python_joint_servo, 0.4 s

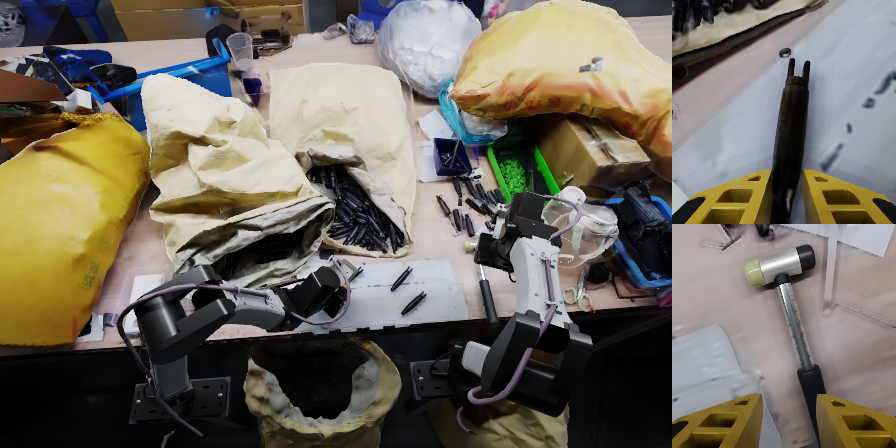R joints -24 70 51 -52 -1 -4, 237 -413 121, 30 -11 -95, -35 -94 0, 26. L joints -62 110 45 21 -10 -10, 238 -63 15, 51 -54 -67, -73 -68 0, 14. Camera -130 -25 922, 52 -4 -85, -8 -100 0
right.servo_j([-0.426, 1.222, 0.888, -0.914, -0.014, -0.069])
right.gripper.move(0.026)
left.servo_j([-1.078, 1.913, 0.787, 0.367, -0.181, -0.183])
left.gripper.move(0.014)

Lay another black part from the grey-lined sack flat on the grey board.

right.gripper.move(0.025)
left.servo_j([-1.097, 1.921, 0.803, 0.384, -0.180, -0.155])
left.gripper.move(0.000)
